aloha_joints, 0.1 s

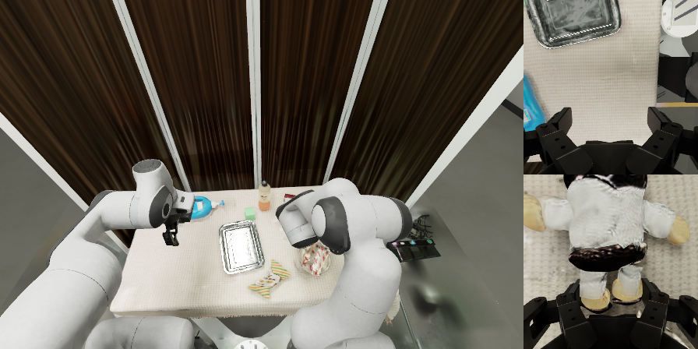R joints -18 20 27 -147 70 191 -114, 465 -267 28, 31 2 -95, 6 -100 0, 62. L joints 1 -40 -1 -153 -1 112 45, 330 247 300, -1 -1 -100, -100 -1 1, 85. Camera -116 -49 1058, 70 0 -72, 0 -100 0
[0.013, -0.696, -0.014, -2.675, -0.019, 1.963, 0.779, 1.00, -0.306, 0.357, 0.468, -2.560, 1.228, 3.326, -1.987, 0.73]

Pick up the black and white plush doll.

[0.013, -0.696, -0.014, -2.675, -0.019, 1.963, 0.779, 1.00, -0.263, 0.320, 0.424, -2.581, 1.200, 3.303, -1.947, 0.41]
